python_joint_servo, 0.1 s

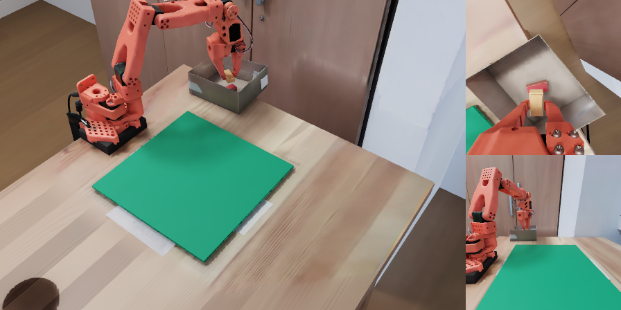R joints -70 25 -15 77 -6, 93 235 55, 3 2 -100, 49 87 4, 14. Camera 620 -437 671, -44 56 -71, 79 61 -1
arm.servo_j([-1.216, 0.445, -0.269, 1.336, -0.098])
arm.gripper.move(0.014)

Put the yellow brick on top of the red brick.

arm.servo_j([-1.216, 0.463, -0.226, 1.283, -0.097])
arm.gripper.move(0.000)
